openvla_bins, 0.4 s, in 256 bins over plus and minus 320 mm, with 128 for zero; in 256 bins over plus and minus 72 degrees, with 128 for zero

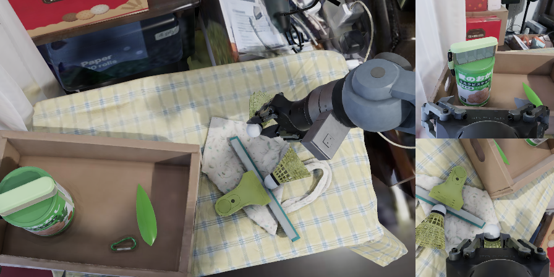R 88 -21 1041, -49 12 86, -70 -64 -31, 27. L -282 211 934, 5 -61 79, 100 5 -2, 103. Camera 1098, 0 -29 -96

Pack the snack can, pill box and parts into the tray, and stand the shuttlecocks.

129 120 132 115 113 149 40 128 128 128 128 128 128 255
